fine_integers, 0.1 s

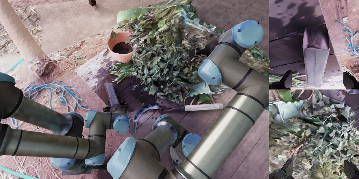R 373 -363 426, 48 0 -88, 0 100 1, 88. L 298 82 99, 65 19 -73, -29 96 0, 87. Camera -106 -32 1031, 47 -2 -88, -6 -100 -1
37279,-36327,42586,80,26404,89,8760,29787,8150,9885,-3461,23693,1345,8722

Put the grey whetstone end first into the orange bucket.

37279,-36327,42588,80,26404,89,8760,33106,9062,5964,-3449,23659,1402,8722
